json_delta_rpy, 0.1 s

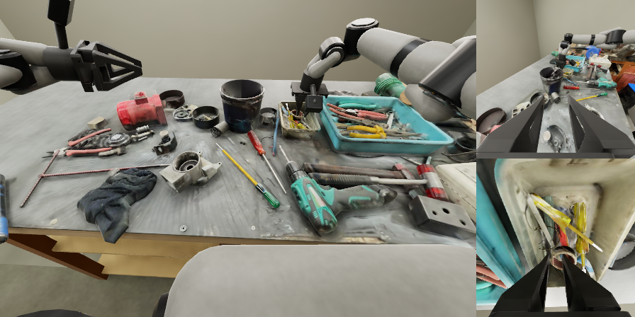R 597 -153 36, 6 0 -100, 13 99 1, 22. L 469 276 225, 37 -91 -17, -93 -37 0, 39. Base. Camera 62 61 365, 70 0 -71, 0 -100 0

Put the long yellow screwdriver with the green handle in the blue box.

{"right": {"position": {"x": -7.4, "y": 4.5, "z": 21.6}, "rotation": {"roll": -0.4, "pitch": -0.3, "yaw": 1.6}}}
